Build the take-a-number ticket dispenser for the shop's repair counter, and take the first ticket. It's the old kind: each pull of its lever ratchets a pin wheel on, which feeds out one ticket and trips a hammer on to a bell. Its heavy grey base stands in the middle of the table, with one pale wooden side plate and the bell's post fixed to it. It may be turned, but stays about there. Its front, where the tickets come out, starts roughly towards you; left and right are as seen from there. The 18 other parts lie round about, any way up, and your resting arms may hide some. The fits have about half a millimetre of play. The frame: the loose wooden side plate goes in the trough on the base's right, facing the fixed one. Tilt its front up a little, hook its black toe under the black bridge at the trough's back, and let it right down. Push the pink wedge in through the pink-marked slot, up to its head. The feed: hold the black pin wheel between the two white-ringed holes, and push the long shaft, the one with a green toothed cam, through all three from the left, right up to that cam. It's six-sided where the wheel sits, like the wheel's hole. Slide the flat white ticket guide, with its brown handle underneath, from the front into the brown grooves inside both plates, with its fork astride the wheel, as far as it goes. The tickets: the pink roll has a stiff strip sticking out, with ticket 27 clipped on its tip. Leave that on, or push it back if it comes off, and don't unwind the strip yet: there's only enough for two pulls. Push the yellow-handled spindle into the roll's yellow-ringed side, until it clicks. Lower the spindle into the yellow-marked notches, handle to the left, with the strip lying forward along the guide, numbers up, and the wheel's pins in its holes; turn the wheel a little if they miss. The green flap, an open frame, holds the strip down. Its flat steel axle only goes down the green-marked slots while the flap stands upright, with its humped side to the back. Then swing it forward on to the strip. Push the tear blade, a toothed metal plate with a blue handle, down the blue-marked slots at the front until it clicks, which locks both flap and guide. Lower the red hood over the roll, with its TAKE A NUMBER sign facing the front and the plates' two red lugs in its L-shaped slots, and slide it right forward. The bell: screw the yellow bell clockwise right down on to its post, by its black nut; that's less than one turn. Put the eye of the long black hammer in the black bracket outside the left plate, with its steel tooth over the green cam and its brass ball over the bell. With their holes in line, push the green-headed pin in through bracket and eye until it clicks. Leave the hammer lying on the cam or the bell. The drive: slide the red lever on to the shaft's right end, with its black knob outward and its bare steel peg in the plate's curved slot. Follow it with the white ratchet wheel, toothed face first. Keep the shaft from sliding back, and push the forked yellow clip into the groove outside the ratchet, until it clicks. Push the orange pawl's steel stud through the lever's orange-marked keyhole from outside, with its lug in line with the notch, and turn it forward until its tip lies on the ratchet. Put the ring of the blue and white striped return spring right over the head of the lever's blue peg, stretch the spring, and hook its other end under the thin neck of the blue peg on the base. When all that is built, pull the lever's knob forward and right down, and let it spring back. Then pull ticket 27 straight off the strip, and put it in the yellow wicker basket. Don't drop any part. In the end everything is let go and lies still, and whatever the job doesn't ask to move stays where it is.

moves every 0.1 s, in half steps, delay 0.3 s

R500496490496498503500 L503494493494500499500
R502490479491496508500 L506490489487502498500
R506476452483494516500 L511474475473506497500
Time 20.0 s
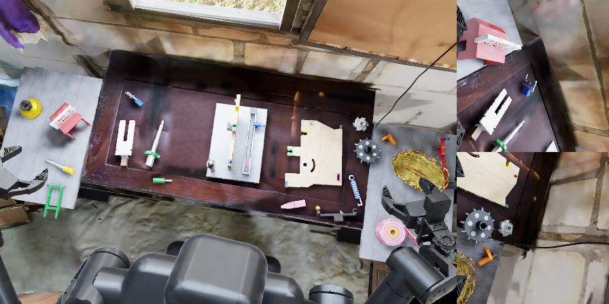C579 R619791286486559579598498519095e576780180 L371790304550557565579501438095e384758190

R508466429476490521500 L517466464460506496500
R513456412468488525500 L518456460457508499500
R514454401465488530500 L520458457454508497500
R516458407467488527500e586394450 L515462464459508498500
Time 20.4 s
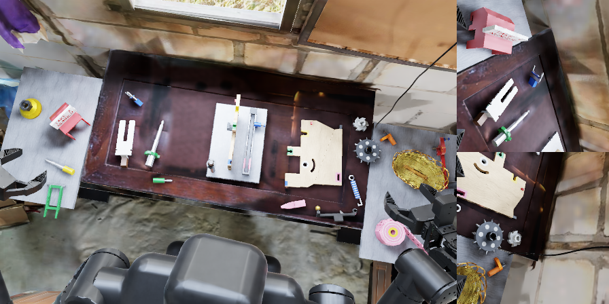C579 R619788280476564573597509523095e583775178 L373787301553564556578490438095e380753191

R515464413468490525500e570394451 L514468469465506499500
R517470423471492520500 L511476473473504497500
R513474434477492519500 L508482478477504499500
R508480449483494516500 L503488485484502499500
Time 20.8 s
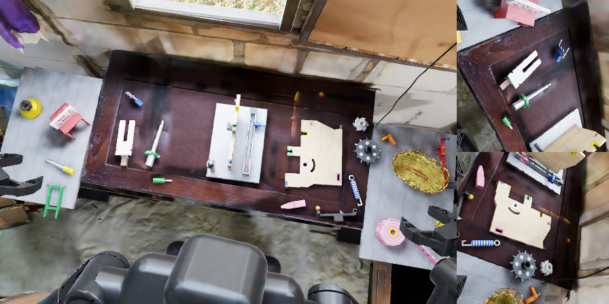C579 R620779261455571554589534529095e600759170 L376779293557576532574469440095e371739197

R510484457484496511500 L502494491490502500500e489466506
R507490472489498506500 L501498496e494472499
R507494482493498504500 L497500496
R502496491e505476493 L498502498
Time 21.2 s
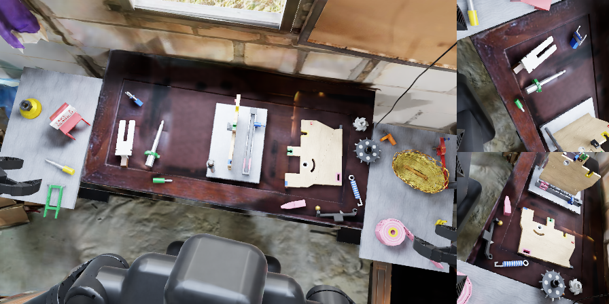C579 R621774249443572540582550527095e607744165 L378776289559578520572460443095e367732200

R502498498
hold
hold
hold
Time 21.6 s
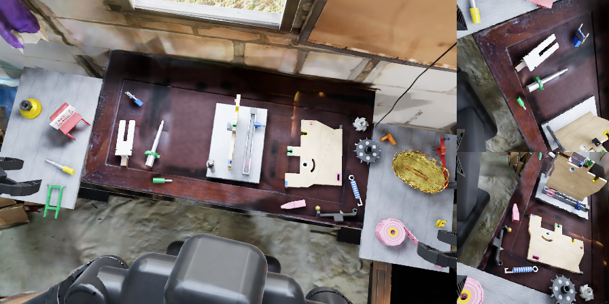C579 R622772246440572536580553526095e609737163 L378775289559579518572459444095e366729200

R511498492501502496500 L487498497501498504500
R520496486502502491500 L474494493504498507500
R545492468503504483500 L444486485509496516500
R564486454503506477500e484466460 L422482477513494522500
R582482440504508471500e476460452 L400476469514492528500e514476450
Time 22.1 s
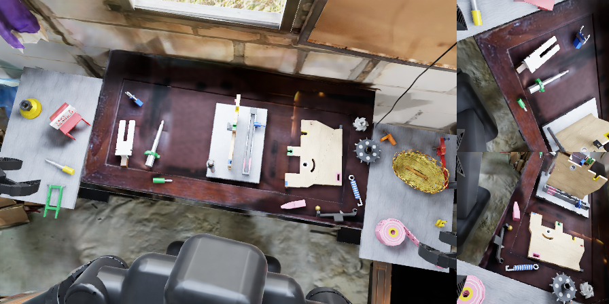C579 R623772245442573537582552526095e609736162 L377775288557580519573461444095e366729199

R592480432503510467500 L391474467514490530500e516472450
R587482435504510469500 L391474467514490530500
R578484443505508473500 L402476469513492526500
R566486452505506476500e479470470 L418480476511492522500
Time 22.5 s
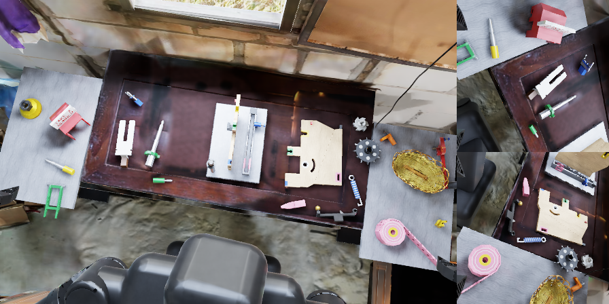C579 R636769236458581541590535524095e605731155 L360771284542586529580479444095e369727192

R557488458504506481500e480464471 L428484478510492520500
R545490460501506484500 L445486483508496517500
R535492470502504487500 L454488485507496513500
R525496481500502492500 L470492492506498507500
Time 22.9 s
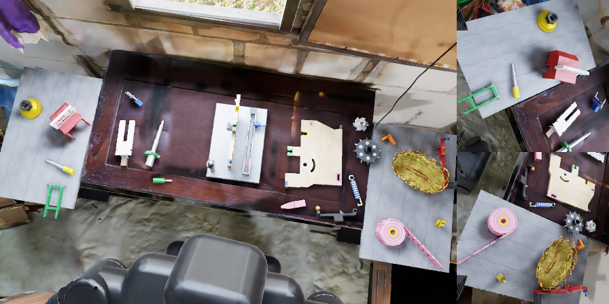C579 R651766226476585546596516521095e600729149 L342767279525589538585499447095e372725185

R516498489501502494500e496474491 L480496492503498504500
R507500494e496474491 L489496496e501492496
R502500491 L496498499e501492496
hold
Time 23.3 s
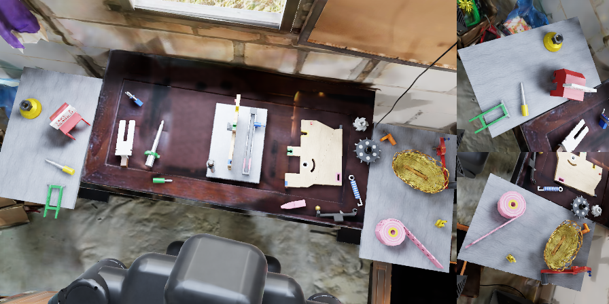C579 R658765222484586548598508519095e598726146 L334765277517589542585508449095e373725183

hold
hold
hold
R491498506497496496500 L511496502499502504500
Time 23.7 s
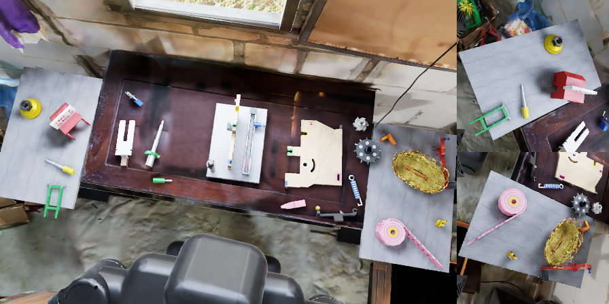C579 R658765221485587547598507518095e598723145 L333765277516589542585509449095e373724183

R482496512494492493500 L524492505498506509500
R459488531489484484500 L552482514494514520500
R442484545485476475500 L573476520490520529500
R423478561481468467500e504456497 L597470527487528537500
R415478564479466466500e514450507 L606468529486530540500
R417480562477466468500 L604470530485530538500
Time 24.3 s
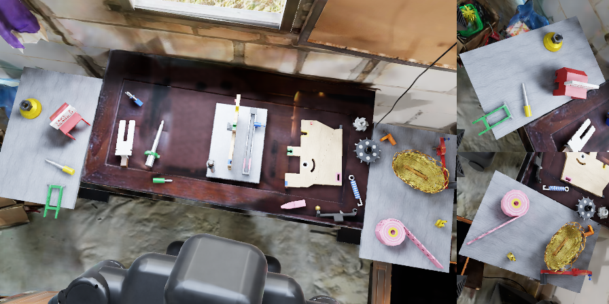C579 R653763225488590541597501526095e598721145 L340763278510592539581515444095e373722182

R424480558479468470500 L595472527487528535500
R437482550485472475500 L582478522490524529500
R444486544487476478500 L573480520491520524500
R456490534488482482500 L556484515492516520500
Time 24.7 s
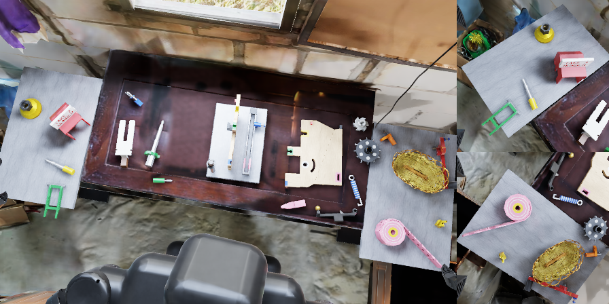C579 R638759237503596527587485547095e600713147 L359757284491595530564528428095e371713185

R462492526489484486500 L546488513493514516500
R477494517494490491500 L528492508496508511500
R484496511497494495500 L519496504497506507500
R493498506 L511498502
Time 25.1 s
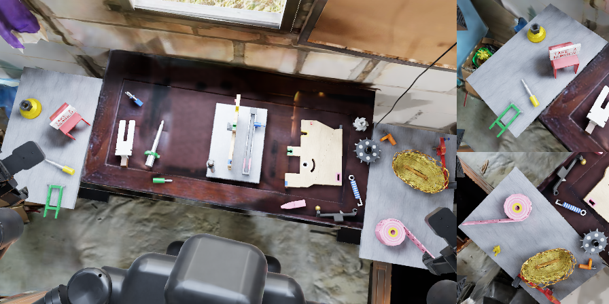C579 R628756244514597519576478561095e607707153 L372753287479594526549533419095e368706193

R496500503 L504500501
hold
hold
hold
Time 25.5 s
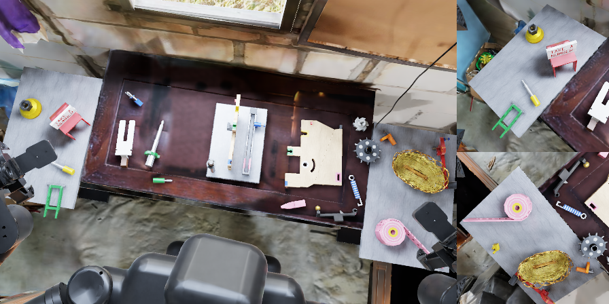C579 R625755246516597517573476564095e609705156 L375752288476594525545534417095e366703197

R489506506503498504500 L513506503499502496500
R478510515504494507500 L524512507500506492500
R453524532507488515500 L555528517503514483500
R434536546513484522500 L577538525503518477500
R414546556516480527500 L596548531502522471500
R407548562516478529500 L603552534504524469500
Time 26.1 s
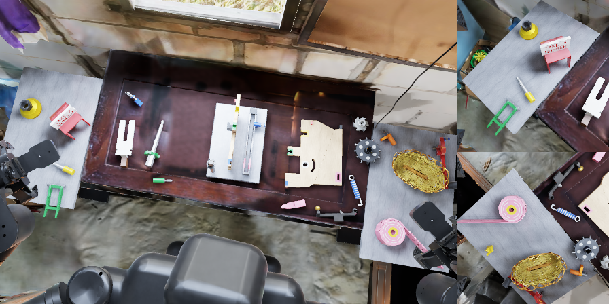C579 R622757249512597520572478565095e610707157 L378754289481595526544531416095e366705199

R403550565517476531500 L607554533506526468500
R405550564517476531500 L607554533506524468500
R414546556514480528500 L598550531504522469500
R421542551511482526500 L590546529502522471500
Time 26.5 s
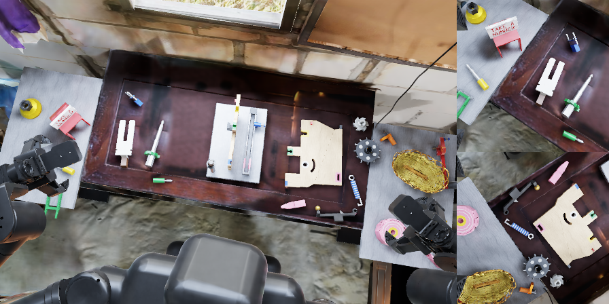C579 R605766260490595530566484574095e613715161 L398765295505596529536525410095e364714204

R434538544511484522500 L574540524501518477500
R443534538510486520500 L564534522502514479500
R453526530508490517500 L550526516501512484500
R464522524505492513500 L540522514502510487500
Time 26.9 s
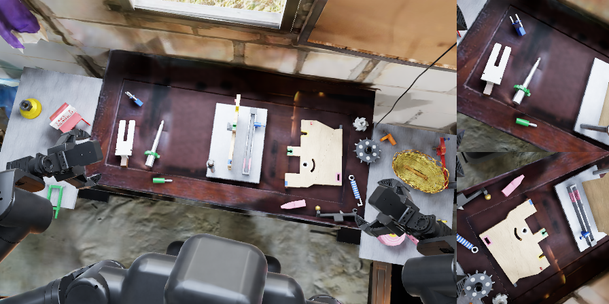C579 R587775272468587537557487581095e615721166 L417775301529591528526521406095e363721209

R477514515504494507500 L527514511500506492500
R486510509501496506500 L515510505499504494500
R493504506 L507502505
hold
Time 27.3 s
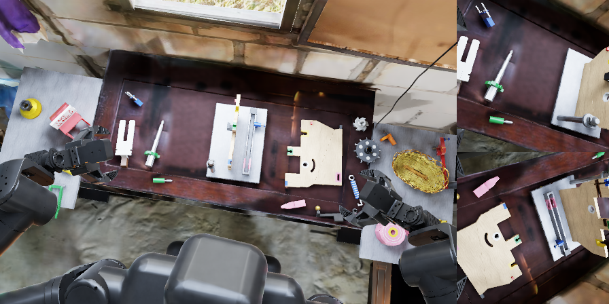C579 R578780278455581538552488585095e618722171 L428780304542587526520519404095e362722214

hold
hold
hold
hold
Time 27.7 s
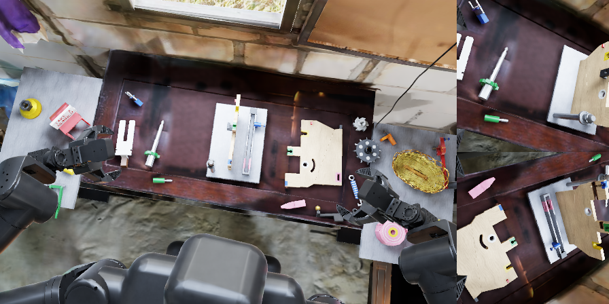C579 R577780279454580538551489585095e618722172 L429781304543587525519519404095e362722215

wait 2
R494512501499498496474
R491522504496496493474
R477552509491488484477
R468574515487482476489
R457594517484478473500
R455604519481476469500
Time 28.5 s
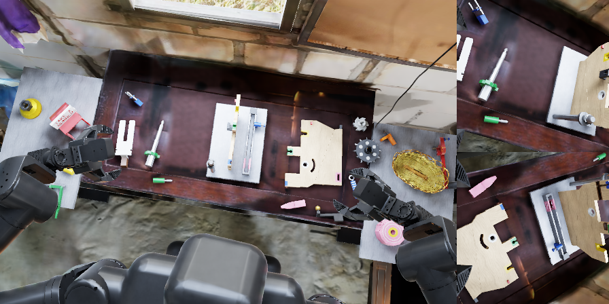C579 R576785281458584535548488587071e621720181 L429781304543587525519519404095e362722215

R452610516479474468500
R455608517481474467500
R460600516481476469500
R464590515484480473500
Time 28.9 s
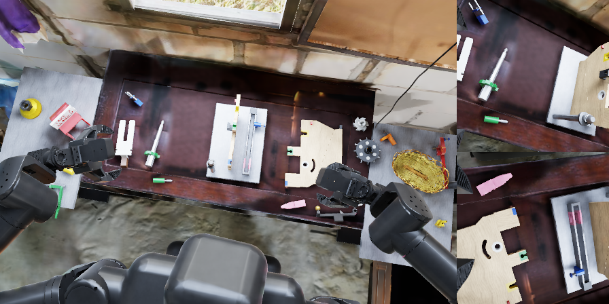C579 R568802285471593521533489594069e624715205 L429781304543587525519519404095e362722215

R470576514487484478500
R472564514488486480500e437516601
R480550512491488484500e445512579
R486542509493490487500
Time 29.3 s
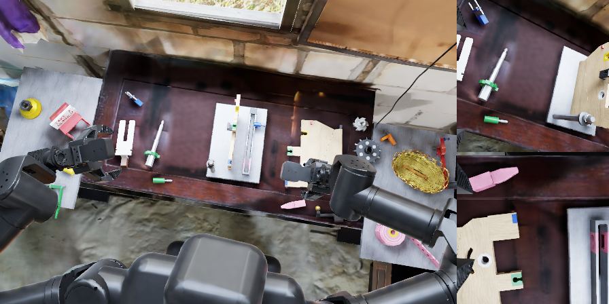C579 R560821289488599507516495599069e616714238 L429781304543587525519519404095e362722215

R495530503496496491500
R494518501497496495500
R498508500
hold
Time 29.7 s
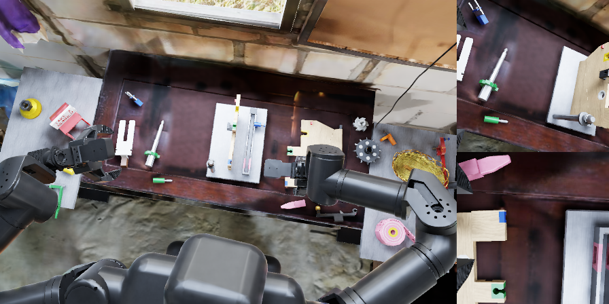C579 R556831291499600501508499600069e606717252 L429781304543587525519519404095e362722215

hold
hold
hold
R500514498
